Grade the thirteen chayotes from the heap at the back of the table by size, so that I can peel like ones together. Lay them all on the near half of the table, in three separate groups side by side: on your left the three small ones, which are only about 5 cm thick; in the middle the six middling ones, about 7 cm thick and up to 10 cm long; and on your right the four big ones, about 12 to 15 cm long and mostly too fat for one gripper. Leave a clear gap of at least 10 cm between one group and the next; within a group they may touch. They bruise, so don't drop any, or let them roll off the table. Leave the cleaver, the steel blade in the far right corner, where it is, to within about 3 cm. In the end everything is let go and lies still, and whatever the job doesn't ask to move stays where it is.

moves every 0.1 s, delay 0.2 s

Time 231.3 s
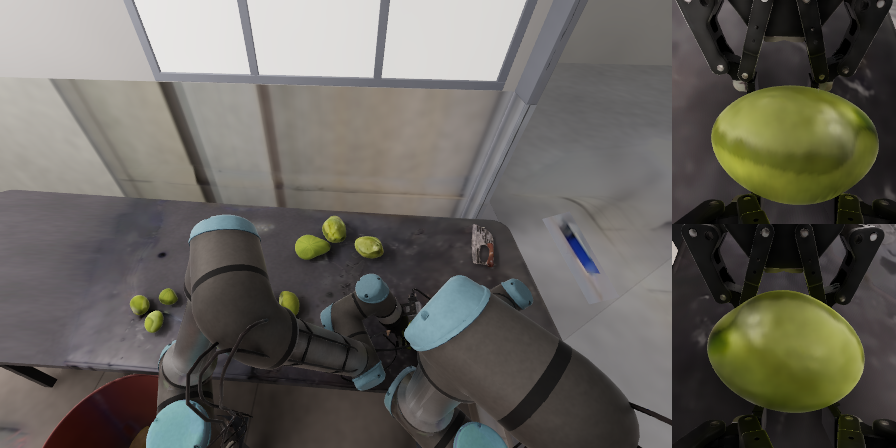C545 R578733352454588504507499600049 L561734350546589497494500400050

R496503498
R496502498 L502499499
R496502498 L502499499
R496501498 L502499499
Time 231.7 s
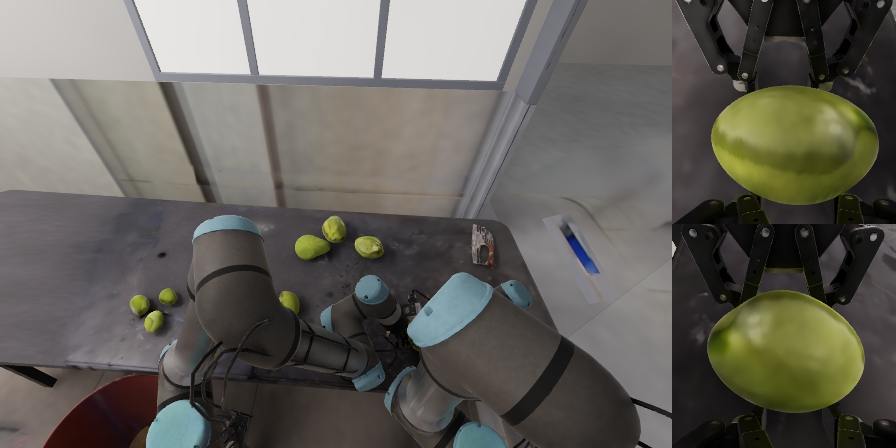C545 R578733352454588504507499600049 L561734350546588497494500400051

R502498498 L496495500
R507495497 L491491500
R515479497 L481475504
R524464498 L473459508
R523452511 L465458531500501501500
R520445524500501499500 L461461553500502502500
R503454550500502499500 L458470577500503503500
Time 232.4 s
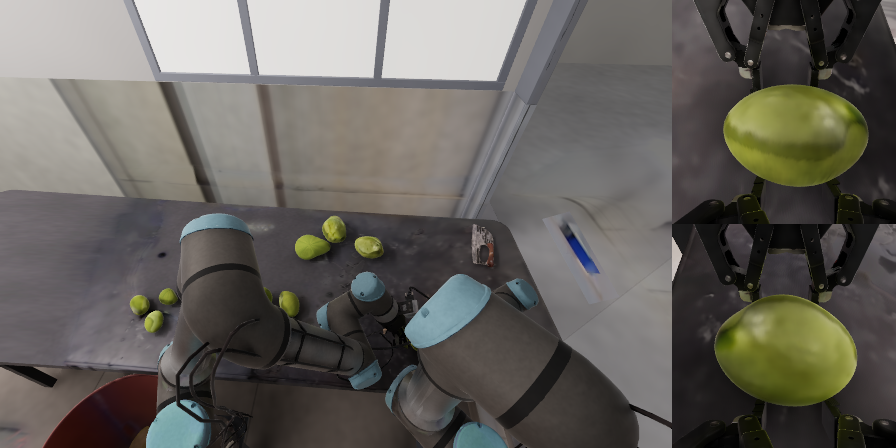C545 R581728352453588504507499600049 L556728352547588497494500400050

R488465572500503499500 L458475595500504504500
R474477591500504500500 L456480606501504504500
R465485602500504500500 L455483613501504504500
R460490608500504500500 L454486615500504504500
